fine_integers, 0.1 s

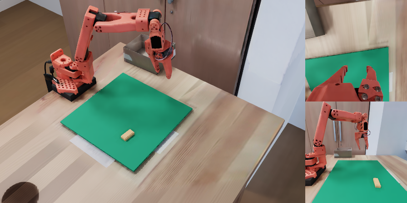R 215 123 94, 7 2 -100, 99 -13 7, 32. Camera 620 -437 671, -44 56 -71, 79 61 -1
21526,12268,9429,23387,20524,1085,3214

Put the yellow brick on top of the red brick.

22988,9267,9224,23298,20520,1059,3194
